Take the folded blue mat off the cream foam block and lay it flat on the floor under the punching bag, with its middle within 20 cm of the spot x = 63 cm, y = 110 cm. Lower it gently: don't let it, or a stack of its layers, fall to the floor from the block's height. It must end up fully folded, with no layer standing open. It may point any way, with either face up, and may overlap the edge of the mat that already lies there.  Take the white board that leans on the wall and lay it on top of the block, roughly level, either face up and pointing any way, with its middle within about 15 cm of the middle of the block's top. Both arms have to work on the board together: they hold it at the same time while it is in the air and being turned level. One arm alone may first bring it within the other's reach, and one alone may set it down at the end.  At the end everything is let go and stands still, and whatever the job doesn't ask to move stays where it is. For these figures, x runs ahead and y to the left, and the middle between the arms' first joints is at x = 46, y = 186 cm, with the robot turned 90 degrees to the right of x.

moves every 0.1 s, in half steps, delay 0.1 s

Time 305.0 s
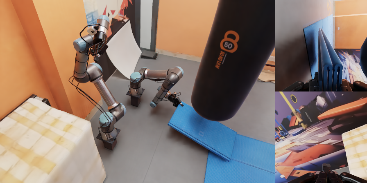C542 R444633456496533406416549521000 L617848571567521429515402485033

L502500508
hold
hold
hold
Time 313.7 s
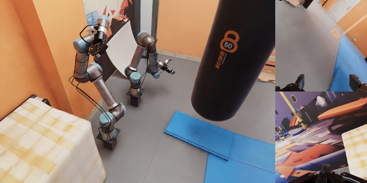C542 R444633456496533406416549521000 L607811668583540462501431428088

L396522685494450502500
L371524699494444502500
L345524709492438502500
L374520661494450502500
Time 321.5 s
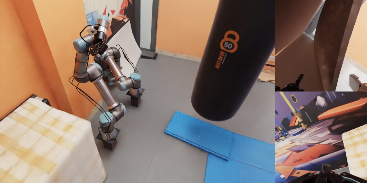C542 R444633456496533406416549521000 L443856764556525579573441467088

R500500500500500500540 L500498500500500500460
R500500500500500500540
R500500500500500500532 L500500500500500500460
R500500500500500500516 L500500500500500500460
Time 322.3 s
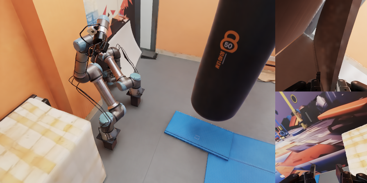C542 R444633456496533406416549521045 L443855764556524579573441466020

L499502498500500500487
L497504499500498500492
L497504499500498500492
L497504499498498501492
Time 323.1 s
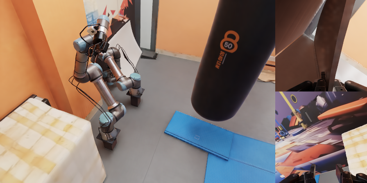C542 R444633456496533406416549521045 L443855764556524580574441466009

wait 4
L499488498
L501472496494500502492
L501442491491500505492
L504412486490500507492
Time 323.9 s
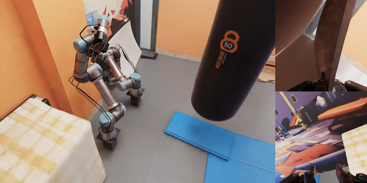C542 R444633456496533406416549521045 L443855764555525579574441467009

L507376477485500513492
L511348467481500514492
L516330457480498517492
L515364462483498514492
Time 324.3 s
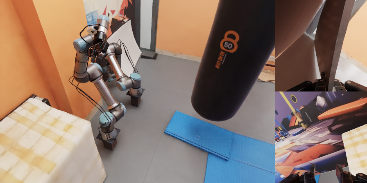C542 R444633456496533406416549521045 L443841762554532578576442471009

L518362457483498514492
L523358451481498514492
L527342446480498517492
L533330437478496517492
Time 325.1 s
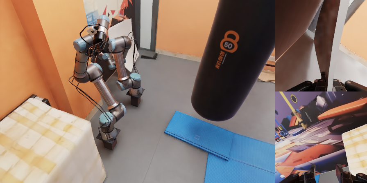C542 R444633456496533406416549521045 L448806751547550573583448482009

L553336435478494515492
L544372447481494512492
L549368447481494512492
L557364447479492513492
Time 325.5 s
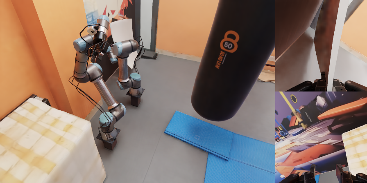C542 R444633456496533406416549521045 L453788744542559569587451489009

L566350444477492513492
L555380456482492510492
L563374453480492510492
L569370453480490510492
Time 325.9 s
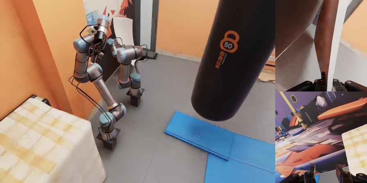C542 R444633456496533406416549521045 L460772739537567565589455496009

L581358452476488510492
L593348450474486510492
L576380460480488508492
L582380462478486509492
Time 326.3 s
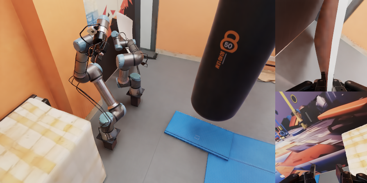C542 R444633456496533406416549521045 L469756734531574559591458505009

L587378463476484510492
L602368464473482508492
L613360465469478508492
L590390472476484505492
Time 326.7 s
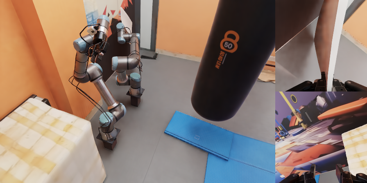C542 R444633456496533406416549521045 L480742730525581553592462515009

L595390475476480505492
L601388475474478504492
L616380477470474503492
L628374475465470501492
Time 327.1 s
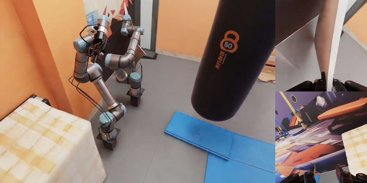C542 R444633456496533406416549521045 L492728727519587545590466527009

L600402479473476500492
L594404452471478494492
L586404427469478487492
L591398401464476480492
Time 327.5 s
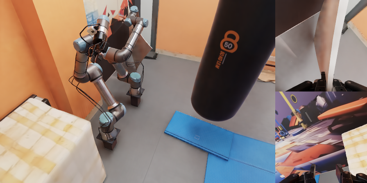C542 R444633456496533406416549521045 L505715724515592535586470541009

L596392382461474474492
L573416404469480480492
L574414400468478478492
L577410397466478477492
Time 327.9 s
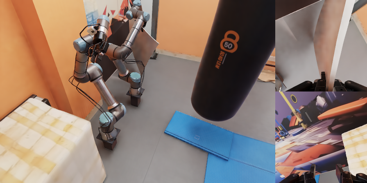C542 R444633456496533406416549521045 L516703713521595523579470553009

L585400388463476474492
L592390377460474473492
L570414403468480478492
L565422411471482482492
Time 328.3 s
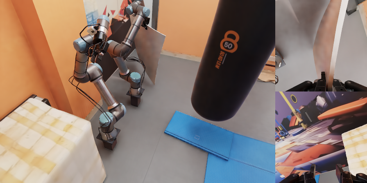C542 R444633456496533406416549521045 L526691700529595512570471565009

L558428417474484483492
L553436427478486484492
L547444435481486485492
L532460455486490490492
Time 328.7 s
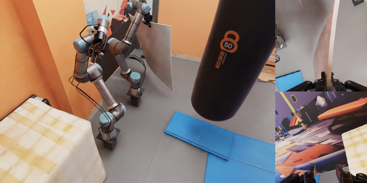C542 R444633456496533406416549521045 L534682690536593503563473573009

L520474469491494492492
L509486482495498497492
L503492491
L500496494
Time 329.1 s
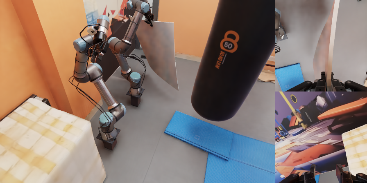C542 R444633456496533406416549521045 L537679686539592501559475577009

L501498496
hold
hold
hold
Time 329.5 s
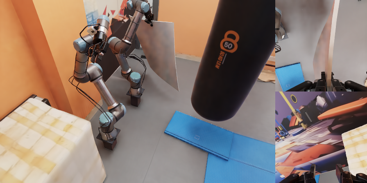C542 R444633456496533406416549521045 L537678686539592500559475577009

hold
L499500498
L505502494500502500492
L512502486500504500492
L522504476498508501492
L533504465499512503492
L542506453499516503492
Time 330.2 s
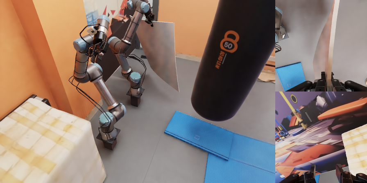C542 R444633456496533406416549521045 L539678684539592499561475575009

L549508441497520503492
L553508429497524505492
L558510417497528505492
L558510404497530505492
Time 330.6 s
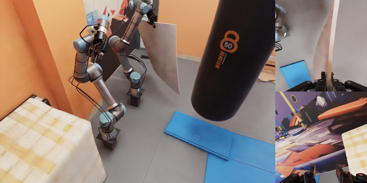C542 R444633456496533406416549521045 L544679677537593495567477571009

L559512394498534507492
L556512382500536506492
L551514373500538506492
L544514365500540506492
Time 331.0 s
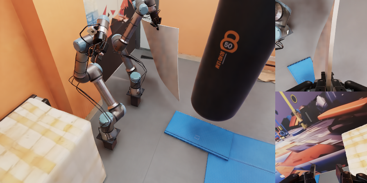C542 R444633456496533406416549521045 L551680665534593489577479561009

L538514358500540506492
L528514353500542506492
L518514348501544504492
L506514345501544504492
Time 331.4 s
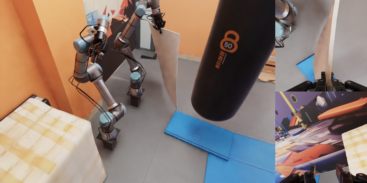C542 R444633456496533406416549521045 L556682648529594484586481547009

L496514344501546504492
L486514345501546504492
L476514348501546504492
L467514353501546502492
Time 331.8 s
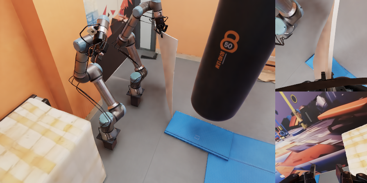C542 R444633456496533406416549521045 L557683629524595479594483529009

L458514358501544502492
L449514363500544500492
L441512372500542500492
L436512380500542500492
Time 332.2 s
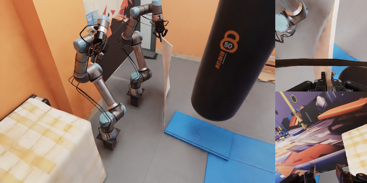C542 R444633456496533406416549521045 L552685611519595475598484511009

L430512388500540500492
L428512397500538500492
L427510407498536501492
L428510417497534499492
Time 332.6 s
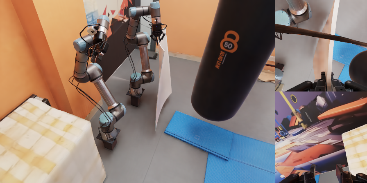C542 R444633456496533406416549521045 L544686597514595472598484494009

L429508428497532499492
L434508435497530499492
L439506444498526501492
L446506454498522501492
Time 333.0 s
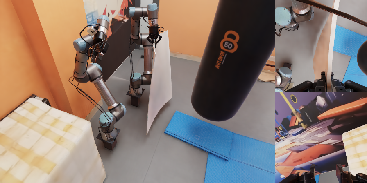C542 R444633456496533406416549521045 L535687588510594469597483481009

L453506462498518501492
L462504472500514500492
L473504479500510500492
L484502488500506500492
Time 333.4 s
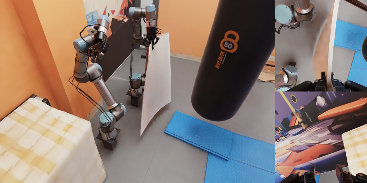C542 R444633456496533406416549521045 L529687583507594467595484473009

L492502494
L497502497
hold
hold
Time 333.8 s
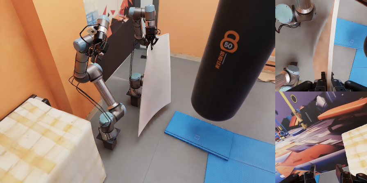C542 R444633456496533406416549521045 L527688582506594467594484471009

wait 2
L496496480499502498492
L483488432496508499492
L464478356494516500492
L440472267487526500492
L447476295490522501492
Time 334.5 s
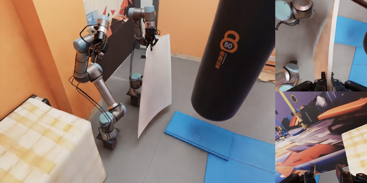C542 R444633456496533406416549521045 L526687574506594466593483469009

L436482231485530500492
L451490295489522499492
L439500228485530498492
L453504288489524499492
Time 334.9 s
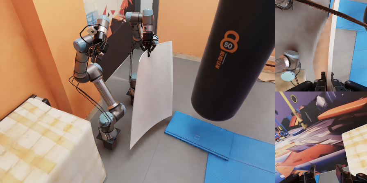C542 R444633456496533406416549521045 L518684546502592461589481459009

L442520219484532496492
L455520281489524497492
L447540219484530496492
L460536284487524498492
